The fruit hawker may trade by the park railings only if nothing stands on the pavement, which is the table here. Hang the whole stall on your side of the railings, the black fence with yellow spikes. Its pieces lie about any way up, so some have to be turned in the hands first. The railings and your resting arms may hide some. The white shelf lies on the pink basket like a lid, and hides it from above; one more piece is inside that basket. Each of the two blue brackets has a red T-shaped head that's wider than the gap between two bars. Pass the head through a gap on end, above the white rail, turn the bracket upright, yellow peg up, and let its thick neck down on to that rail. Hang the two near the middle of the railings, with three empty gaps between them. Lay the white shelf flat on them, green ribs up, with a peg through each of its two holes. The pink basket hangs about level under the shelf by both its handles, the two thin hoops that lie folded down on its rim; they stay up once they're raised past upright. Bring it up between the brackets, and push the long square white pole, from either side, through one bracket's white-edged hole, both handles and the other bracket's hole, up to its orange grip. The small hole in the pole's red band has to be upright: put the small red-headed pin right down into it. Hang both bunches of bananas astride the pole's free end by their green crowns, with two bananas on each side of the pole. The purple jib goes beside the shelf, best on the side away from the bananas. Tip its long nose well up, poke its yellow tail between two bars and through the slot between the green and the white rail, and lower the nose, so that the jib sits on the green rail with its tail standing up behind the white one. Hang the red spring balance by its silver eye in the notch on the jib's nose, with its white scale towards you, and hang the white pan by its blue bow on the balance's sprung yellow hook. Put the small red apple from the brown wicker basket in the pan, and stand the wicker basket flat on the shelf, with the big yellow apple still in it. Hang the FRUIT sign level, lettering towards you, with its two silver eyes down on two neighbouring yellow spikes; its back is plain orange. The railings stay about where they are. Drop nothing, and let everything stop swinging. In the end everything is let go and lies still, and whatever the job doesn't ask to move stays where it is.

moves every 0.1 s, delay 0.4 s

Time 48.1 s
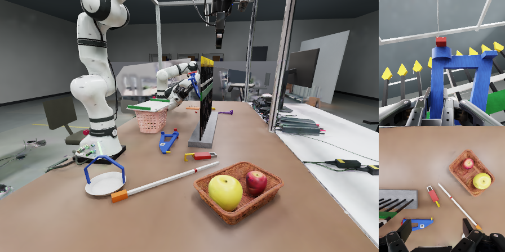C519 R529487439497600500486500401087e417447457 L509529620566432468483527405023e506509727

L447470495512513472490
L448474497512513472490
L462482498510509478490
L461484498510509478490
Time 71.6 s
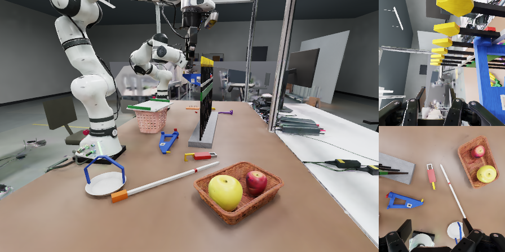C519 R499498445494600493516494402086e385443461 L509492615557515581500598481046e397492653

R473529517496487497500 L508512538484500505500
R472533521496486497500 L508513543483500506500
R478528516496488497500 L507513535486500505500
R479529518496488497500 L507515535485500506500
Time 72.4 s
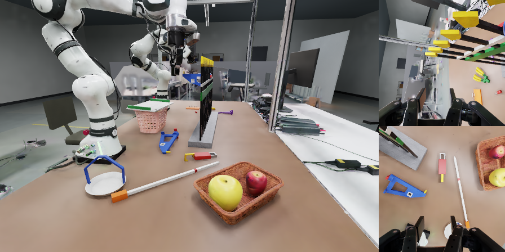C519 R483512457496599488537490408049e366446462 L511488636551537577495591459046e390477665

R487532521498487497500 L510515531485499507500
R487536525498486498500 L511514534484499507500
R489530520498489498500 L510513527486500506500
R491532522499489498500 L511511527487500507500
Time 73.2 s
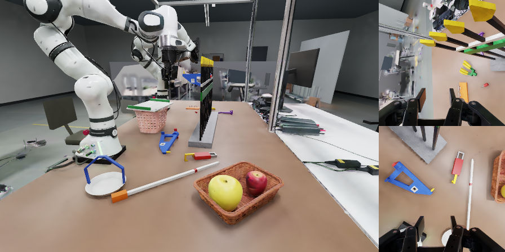C519 R474530472499598482558486419049e357449460 L516490656541561568489577437046e390465677

R496536525501488499500 L516502524487501509500
R497540529501487499500 L517499526486500510500
R498535524501489500500 L514501520488501509500
R499537524501489500500 L509503510491502506500
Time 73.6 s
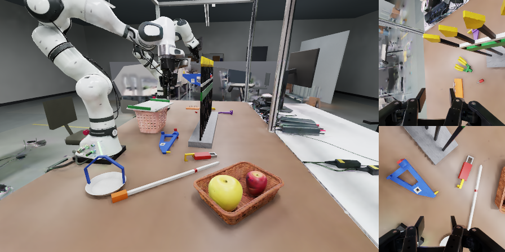C519 R472538478501598480565485426049e357450459 L518489664535569563486570430046e392461681

R501539525502488501500 L504505500495502504500
R501543528502487501500 L499505495497502502500
R500536523501490501500 L497505494498502501500
R501539522501489501500 L497504495
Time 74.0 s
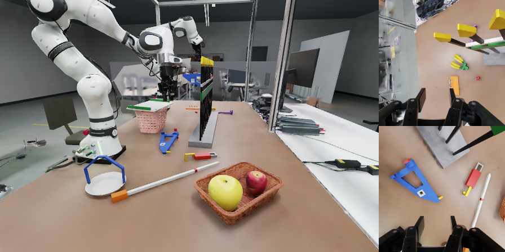C519 R471548486504598480574484434049e360448459 L523487673528579555483561423046e397456686

R502541522501488501500 L498505496
R502546524501486501500 L499504498
R501538519501489501500 L499503500
R502540517501488501500 L500503502
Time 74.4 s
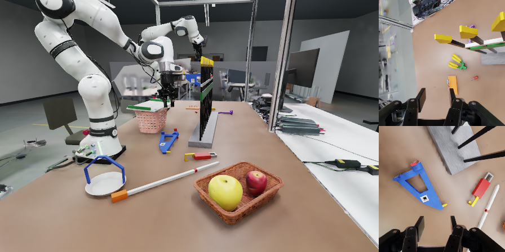C519 R471558492505598481580485442049e366446460 L523487672527580554481559422046e398455687

R504542516501487501500 L500502502
R505545516500486501500 L500502503
R503539513500488501500 L500501502
R503537511500489501500 L500501502
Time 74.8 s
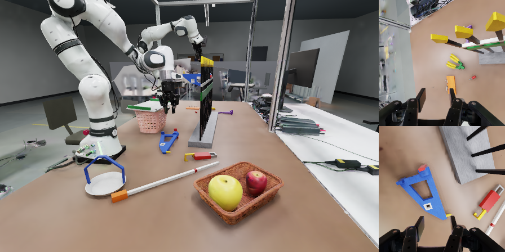C519 R471567498505598482586487450049e373444462 L523488671527580553480558421046e398455687

R503532508501490500500
R503529507501491500500
R502525505501492500500
R502522504500493500500
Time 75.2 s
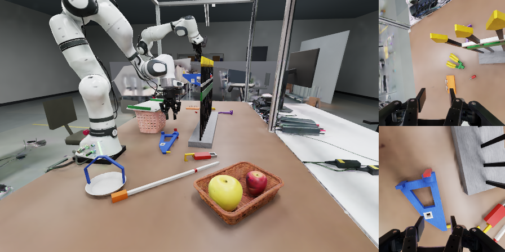C519 R472579503505598483591488461049e384443466 L523488672527581553480558421046e398455688

R502518503500494500500
R502516502501495499500
R503514502501495499500
R504513502501495499500
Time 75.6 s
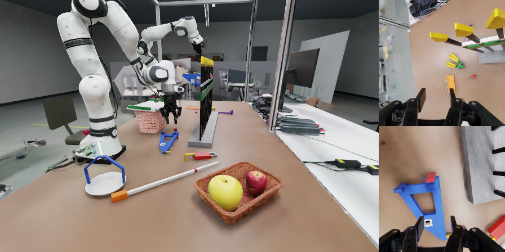C519 R473585505506599484594489466049e391443468 L523488672527581553480558421046e398455688

R503513501501495499500
R503511501501496499500
R502508500
R502505500
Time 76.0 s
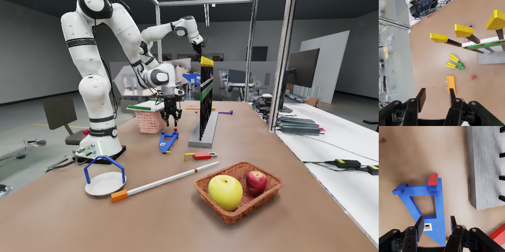C519 R473589506506599484595490471049e396443469 L523488672527581553480558421046e398455688

R502504500
R502503500
R502503500
R501503499
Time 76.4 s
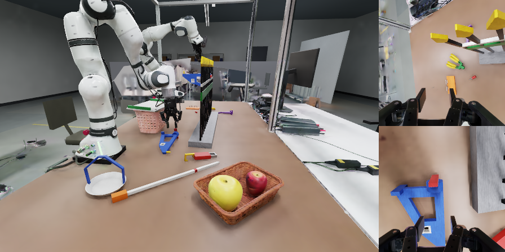C519 R473591506506599484596490472049e398443470 L523488672527580553480558421046e397455688

R500502499
R499501499
R499501499
hold
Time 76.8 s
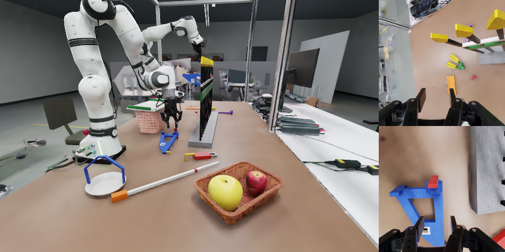C519 R473592506507599485596489474049e399443470 L523488672527580553480558421046e397455688

hold
hold
hold
R500513497
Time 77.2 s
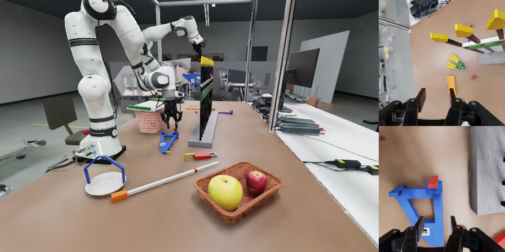C519 R473592506507599485596489474049e399443470 L523488672527580553480558421046e397455688

R501527494
R500538492501501501500
R500545494501503502500
R500543496501503503500
R502539498501504502500
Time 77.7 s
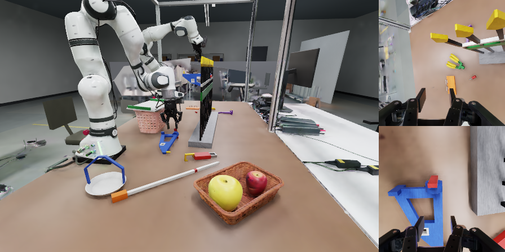C519 R474593506508599485596488475049e401444470 L523488672527580553480558421046e397455688

R506532500501504501500
R508526501501504500500
R509518502500503500500
R508511502
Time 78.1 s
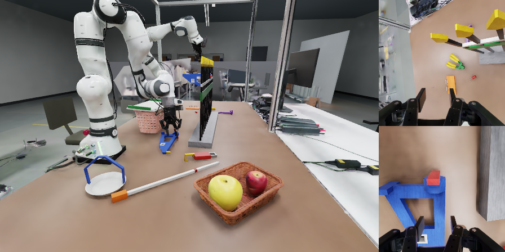C519 R472604503507599485597489477049e411446472 L523488672527580553480558421046e397455688

R508505503
R508502503
R507501503499503499460
R506501502499503499460
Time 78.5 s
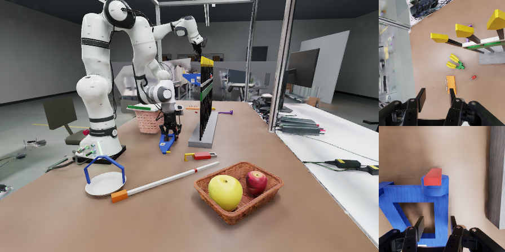C519 R472612502506599487597491476049e421449472 L523488672527580553480558421046e397455688

R505501502499502500460
R503501500499501500464
R501501499499501500474
R500501498499501500477
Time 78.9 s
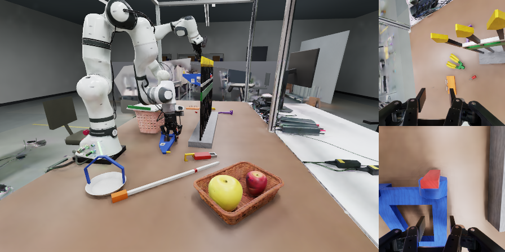C519 R473612502506599487596491475040e422450472 L523488672527580553480558421046e397455688

R500501498499501500477
R500501498499501501477
hold
hold
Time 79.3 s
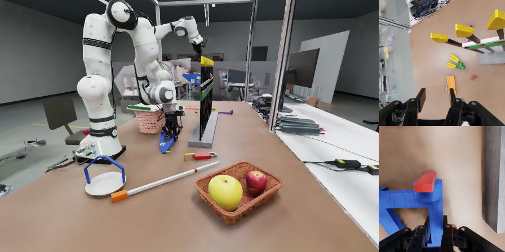C519 R474612503507599487596490474023e422450473 L523488672527580553480558421046e397455688

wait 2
R500495499
R499489499
R499475500
R499462499
R499448497
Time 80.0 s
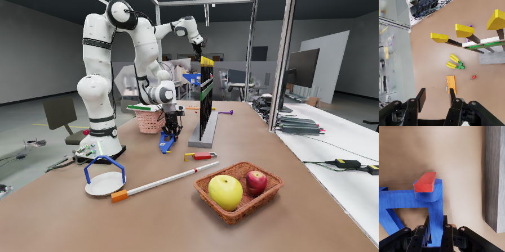C519 R474612503507599486596490474023e422450473 L523488672527580553480558421046e397455688

R499439494499497498490
R496451491499497497490
R493466489499497497490
R490482488498497498490
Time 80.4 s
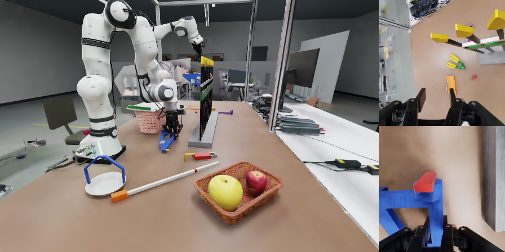C519 R475607505504599487595493471023e417448473 L523488672527580553480558421046e397455688

R489491489499497500490
R490494491
R492494492
R494493493
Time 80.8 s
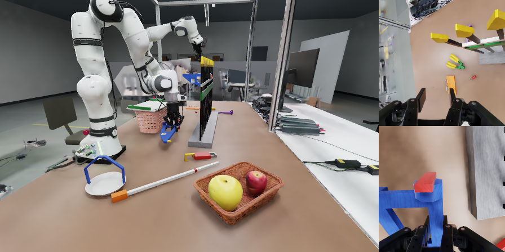C519 R476596505506599487595490471023e406445471 L523488672527580553480558421046e397455688

R497494494
R499495496
R500498498
hold
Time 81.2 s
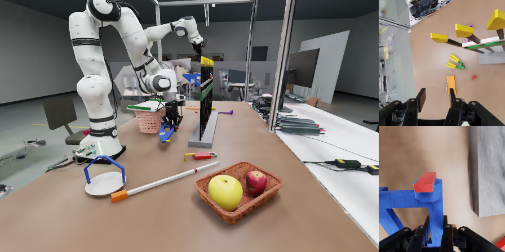C519 R474596504505599487596491473023e404444471 L523488672527580553480558421046e397455687

R501502501
R501502501
R501502502
R501502502
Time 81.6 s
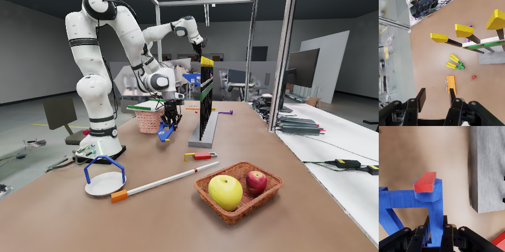C519 R474594503507599486596490474023e400444470 L523488672527580553480558421046e397455687

R501502502
R501502502
R501502502
R501502502
R502502502
R502501502
R503500502
R502500502
R502500501
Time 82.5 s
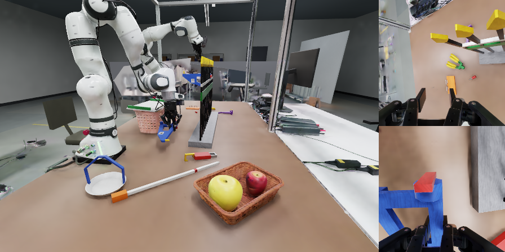C519 R473595503506599486596490474023e400444470 L523488672527580553480558421046e397455687

hold
hold
hold
hold
